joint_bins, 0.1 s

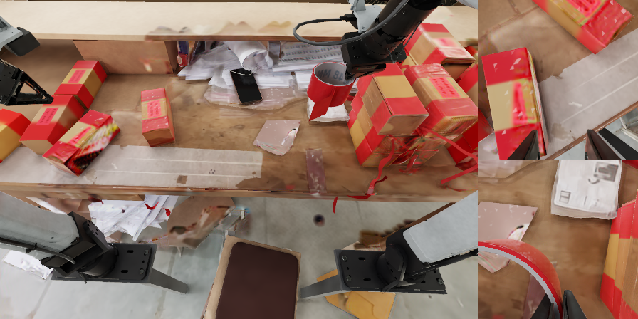R joints 16 93 97 -73 4 7, 353 -224 246, 38 4 -92, 14 -99 2, 7. L joints 38 85 90 -84 28 65, 268 420 251, 42 -26 -87, -50 -86 2, 30. Camera -82 1 553, 56 3 -83, 3 -100 -1

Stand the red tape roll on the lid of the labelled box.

119 130 136 122 125 121 0 128 128 128 128 128 128 79
